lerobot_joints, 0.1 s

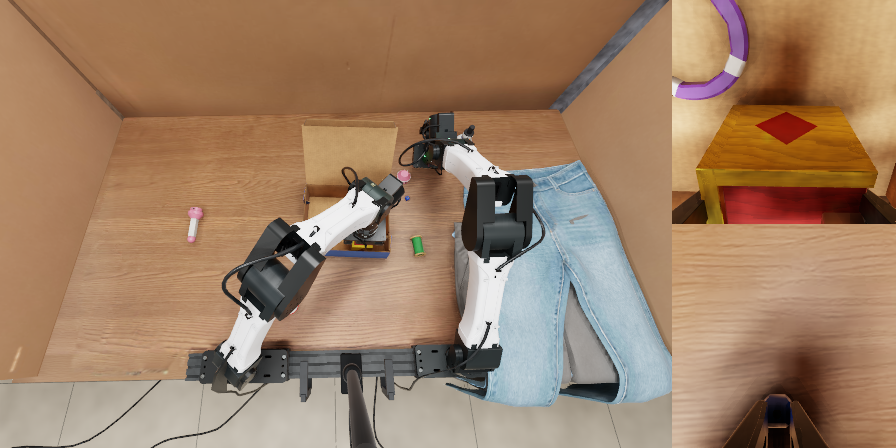R joints 2 138 101 -23 2 4, 570 -250 17, 50 -4 -86, -7 -100 0, 11. L joints -43 128 97 -60 0 -40, 301 -41 44, -1 0 -100, -6 -100 0, 54. Camera 43 25 826, 36 0 -93, -3 -100 -1
{"right_j1.pos": 1.6, "right_j2.pos": 138.2, "right_j3.pos": 101.2, "right_j4.pos": -22.9, "right_j5.pos": 2.3, "right_j6.pos": 4.2, "right_grip.pos": 12, "left_j1.pos": -43.0, "left_j2.pos": 128.0, "left_j3.pos": 96.7, "left_j4.pos": -59.7, "left_j5.pos": 0.5, "left_j6.pos": -40.4, "left_grip.pos": 59}

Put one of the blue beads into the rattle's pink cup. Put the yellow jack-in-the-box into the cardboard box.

{"right_j1.pos": 1.6, "right_j2.pos": 138.2, "right_j3.pos": 101.2, "right_j4.pos": -22.9, "right_j5.pos": 2.3, "right_j6.pos": 4.2, "right_grip.pos": 0, "left_j1.pos": -42.4, "left_j2.pos": 128.1, "left_j3.pos": 96.9, "left_j4.pos": -59.8, "left_j5.pos": 0.2, "left_j6.pos": -39.5, "left_grip.pos": 47}
